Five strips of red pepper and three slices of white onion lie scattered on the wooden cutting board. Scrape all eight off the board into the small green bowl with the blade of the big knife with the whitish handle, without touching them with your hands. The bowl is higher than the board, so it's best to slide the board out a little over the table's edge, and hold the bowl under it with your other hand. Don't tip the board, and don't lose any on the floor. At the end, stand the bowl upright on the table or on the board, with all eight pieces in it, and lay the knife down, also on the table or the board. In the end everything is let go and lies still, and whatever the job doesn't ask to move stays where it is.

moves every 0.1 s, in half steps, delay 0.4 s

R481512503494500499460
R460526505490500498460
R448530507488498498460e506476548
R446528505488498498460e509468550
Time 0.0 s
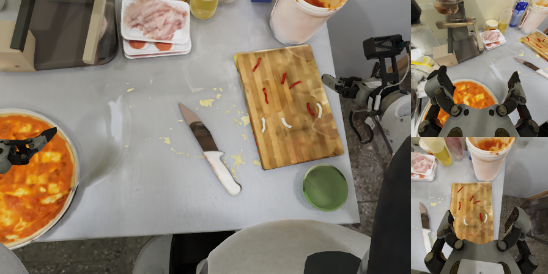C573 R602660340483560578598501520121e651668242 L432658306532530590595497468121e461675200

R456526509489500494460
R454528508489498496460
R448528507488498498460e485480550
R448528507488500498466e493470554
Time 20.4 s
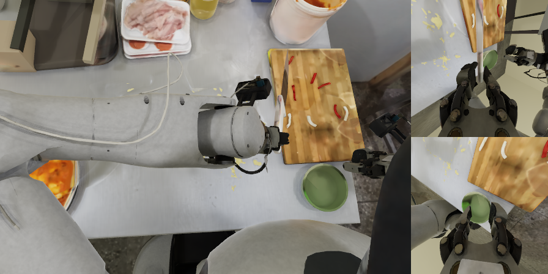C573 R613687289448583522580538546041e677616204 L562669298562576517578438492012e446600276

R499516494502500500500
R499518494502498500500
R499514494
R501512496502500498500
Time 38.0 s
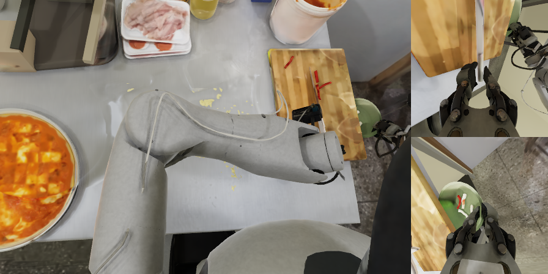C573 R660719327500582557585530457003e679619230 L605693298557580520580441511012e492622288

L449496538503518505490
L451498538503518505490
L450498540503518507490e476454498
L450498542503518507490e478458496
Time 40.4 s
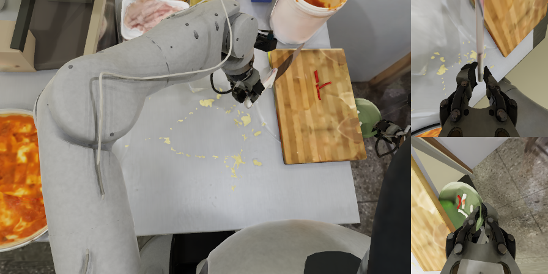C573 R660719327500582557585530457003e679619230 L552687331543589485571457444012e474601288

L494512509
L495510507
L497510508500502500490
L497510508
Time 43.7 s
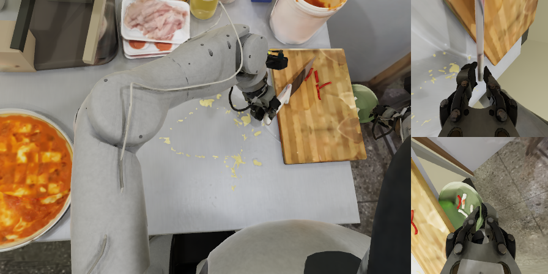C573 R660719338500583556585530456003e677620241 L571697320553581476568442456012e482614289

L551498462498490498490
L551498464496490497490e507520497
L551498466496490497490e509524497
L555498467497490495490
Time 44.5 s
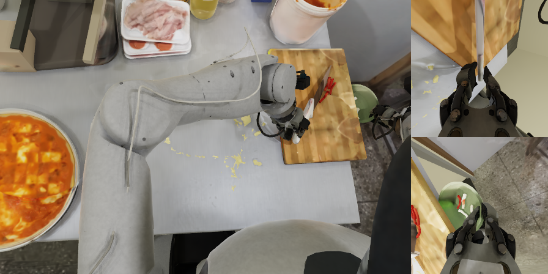C573 R660719338500583556585530456003e677620241 L591698309559578481572438468012e486619289

L521498485
L518498491
L517498493500496498490
L517498493
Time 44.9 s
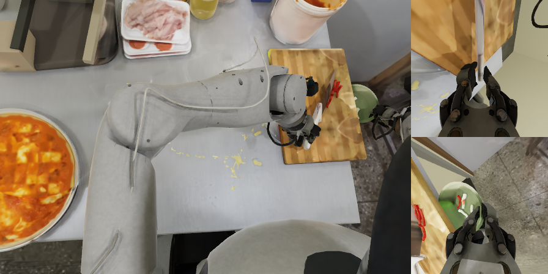C573 R660719338500583556585530456003e677620241 L596698305561577483572437472012e488621289

L514498490
L516498493500498500490
L515498495500496500490
L513496494
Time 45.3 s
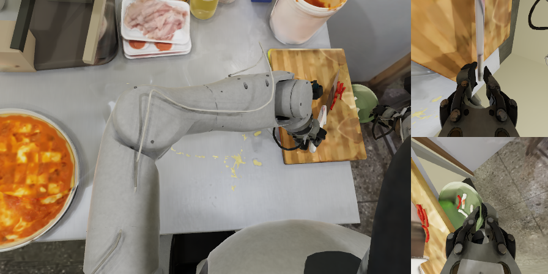C573 R660719338500583556585530456003e677620241 L599698304562577484572436474012e490622288

L511496496500496498490
L509498495e498512498
L505498497
hold
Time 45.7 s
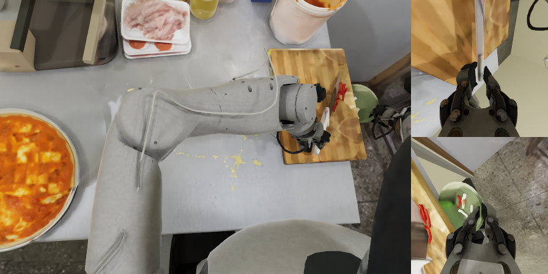C573 R660719338500583556585530456003e677620241 L602698303562577485573436475012e491623288

hold
hold
hold
hold
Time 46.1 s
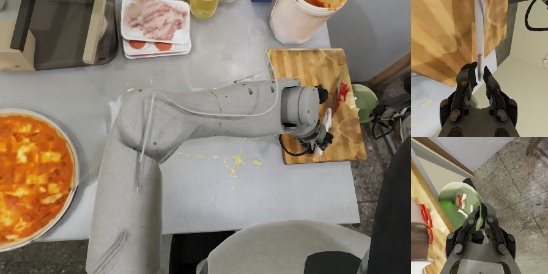C573 R660719338500583556585530456003e677620241 L603697302563576486572436476012e491624288

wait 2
R501500506 L522500492498496500490
R500500514 L546502482498490498490
R499500516 L561500474499488496490
R498500514 L559500474497490495490
R499500506 L554498481496490497490
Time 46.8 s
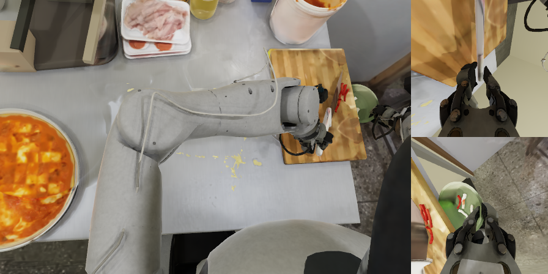C573 R660719339500583556585530456003e677621241 L604697302563577487573436477012e493625287

R498500498 L551500485498490498490
R500500480 L543500485498492498490e529528485
R502502466 L535500488498494498490e525526486
R506502454 L530498493496498497490
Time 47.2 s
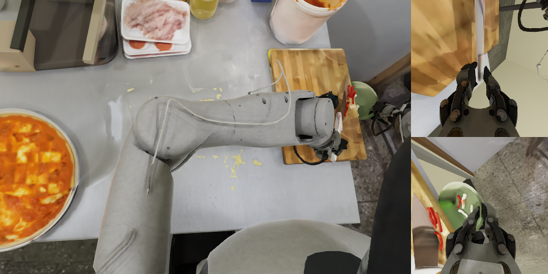C573 R660719341500583556585530456003e677621242 L615698298565575491573434484012e499629286

R505504448 L525500494
R505504460 L523500496
R504504474 L525500494
R502502488 L517500497
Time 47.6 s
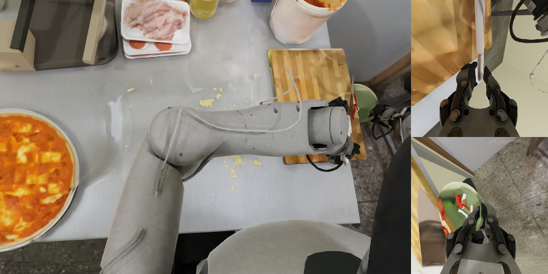C573 R660719337500582557585530457003e678620239 L622698296567574492573433488012e504632284

R501504492 L507500497
R503504496 L483482503
R503504496 L468468507500504500490
R503504496 L476470512
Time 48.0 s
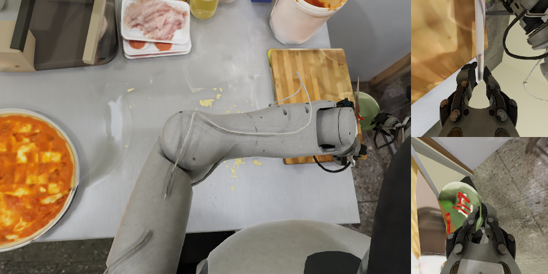C573 R660719332500582557585530456003e678620235 L626697295567574492573433488012e507632283

R501504496 L478478510502504500490e476496508
R501502496 L475480506e475498506
L474482508500502500490
L485490503
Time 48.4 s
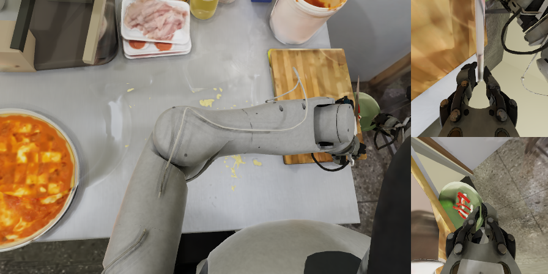C573 R660719332500582557585530456003e678620234 L622694297567574491573433487012e504630284

L489490504500504500490
L489490504
L488490508
L489492504502502502490
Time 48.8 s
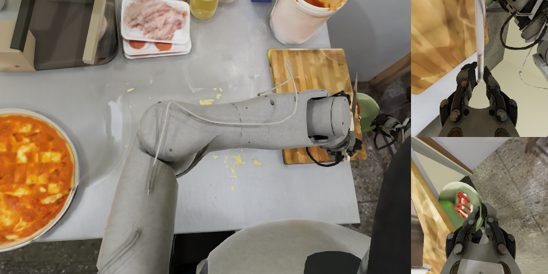C573 R660719331500583556585530456003e679620234 L617691297566575490573433485012e499629285

L489490504
L489490504
L489492504502502500490
L493494503
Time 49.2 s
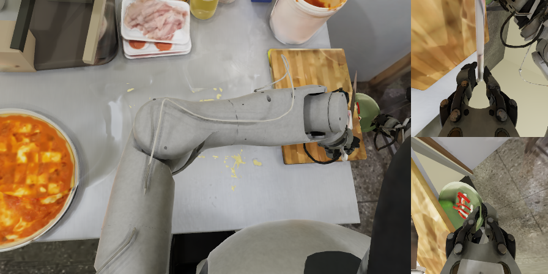C573 R660719331500583556585530456003e679620234 L615689298565575488573434484012e498628286

L497496504
hold
hold
hold
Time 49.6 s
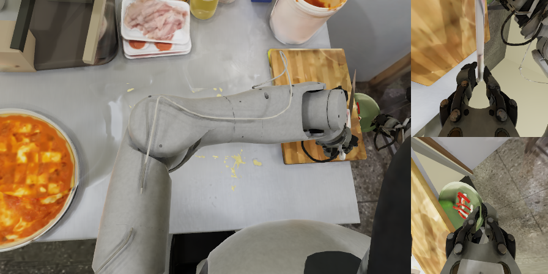C573 R660719331500583556585530456003e679620234 L613688298565575488573434483012e496627287

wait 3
R522500502
R544500502
R562500503
R562498505
R537466507500500500498
R515436507
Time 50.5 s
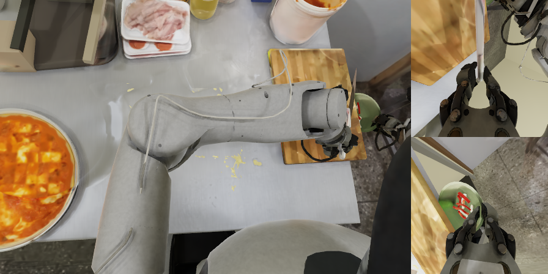C573 R664720331499583556585530457003e679620233 L613688298565575488573434482012e496626287

R502430511504498501498
R503430509 L484504509497496491490
R503426505502498500498 L468508519497490483490
R502432511 L464514520497488485490
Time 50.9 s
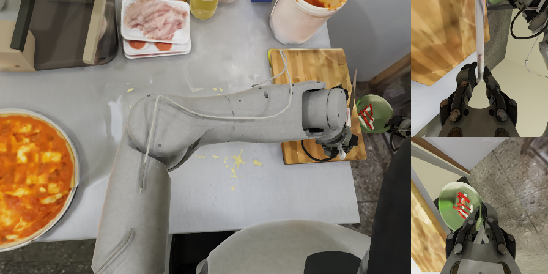C573 R671715331500584555585529457003e679619230 L613688298565575488573434482012e495627287

R484442509504494501498 L463512516495486481490
R464448506502490500498 L458510521494484477490
R450464509502488500498 L447518527494482477490
R443482510502488500498 L448516528494482475490
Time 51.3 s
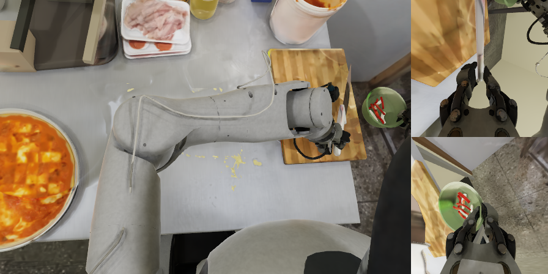C573 R671702332498583556586530459003e679618224 L608689302571570491569428486012e487630286

R438496507500486502498 L449518526494484475490e436552462
R436496507500484500498 L447522527494482477490e442552457
R438498505500484500498 L460528519493486483490
R436498505500486500498 L471536513496490487490
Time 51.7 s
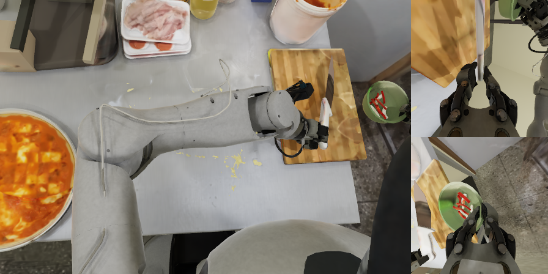C573 R663696332494583556589530465003e679618223 L599691307583555497555417495012e474638282

R436500505500486500498 L487540506499494494490
R436500505500486500498 L491548503
R438500503500486500498 L500528500
R442500504500486500498 L503510496
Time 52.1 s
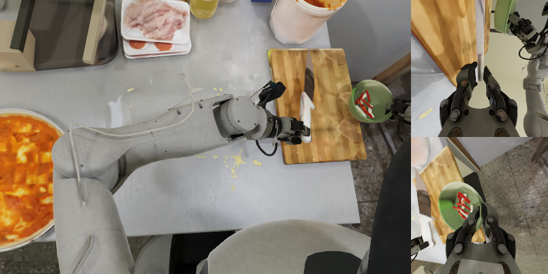C573 R651696333489583555592530474003e679618226 L591695311590543504543410502012e466646276

R461500503500490500498 L503502496
R469506503500492500498
R473510503500494500498
R471512501500494500498
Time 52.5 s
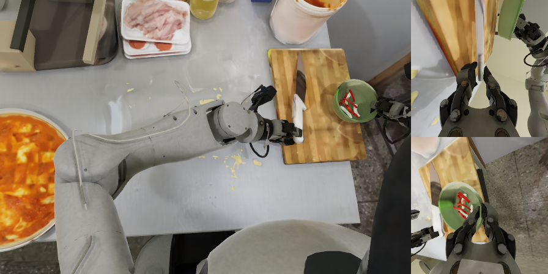C573 R640696334483583554594530483003e679618230 L590701312590543505543410503012e466648275

R480508500
R488512500
R494512501
R496514499
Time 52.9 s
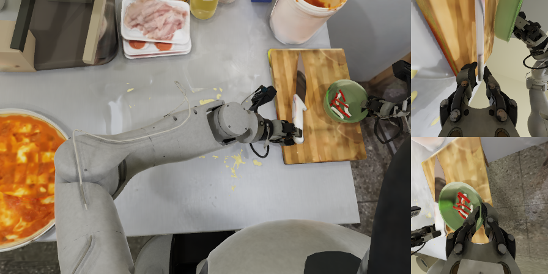C573 R635697335481582554595530487003e679618233 L590701311590543505543410503012e466648275

R498514500
R498514500
R498512502
R498508502
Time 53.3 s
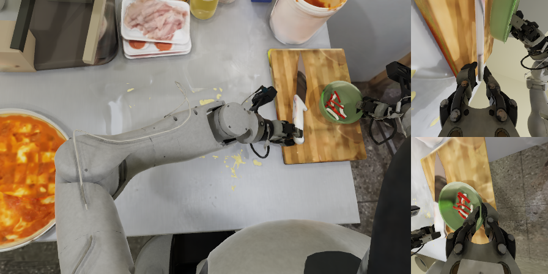C573 R633699335481582554595530488003e679618235 L590701311590543505543410503012e466648275

hold
hold
hold
hold
